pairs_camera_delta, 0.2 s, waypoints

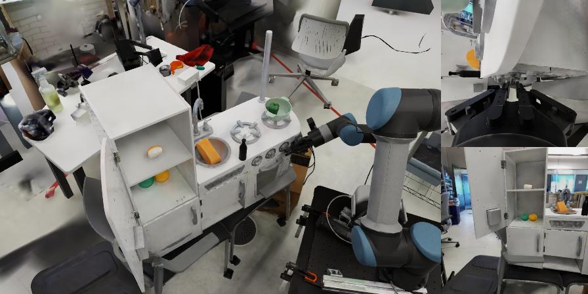R 297 20 1473, -87 45 21, 41 42 81, 15. Camera 1312, 0 -68 -74

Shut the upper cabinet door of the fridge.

position x=+6 y=+6 z=-8 rotation rx=+0.5 ry=+0.2 rz=-0.3 grip=+1
